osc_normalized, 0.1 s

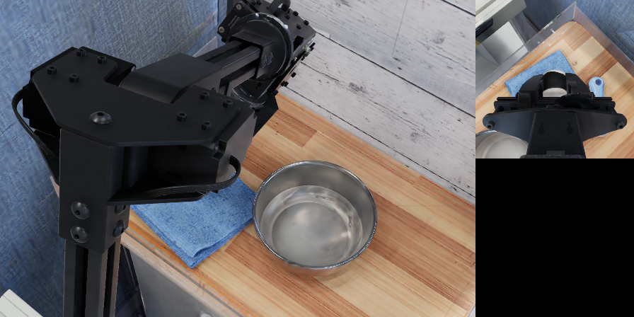R 264 144 76, -46 32 -83, 63 77 -5, 24. Camera 5 -126 612, 44 35 -83, 63 -78 0

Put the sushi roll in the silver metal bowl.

[0.015, -0.053, 0.016, -0.057, -0.090, 0.020, 0.50]
